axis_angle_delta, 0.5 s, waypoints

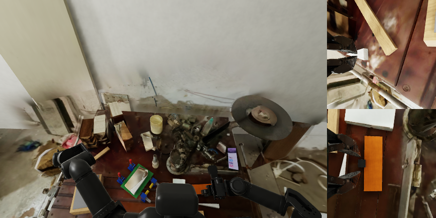R 262 -237 73, 19 3 -98, 13 -99 0, 39. L 451 701 55, 48 14 -86, -29 96 0, 6. Camera -92 34 1226, 68 4 -74, 7 -100 1

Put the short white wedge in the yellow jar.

right position: 0.0 0.0 0.0; gripper: 4.0
left position: 1.3 0.1 -3.7; rotation: -0.60 0.80 0.05 0.3; gripper: 5.1
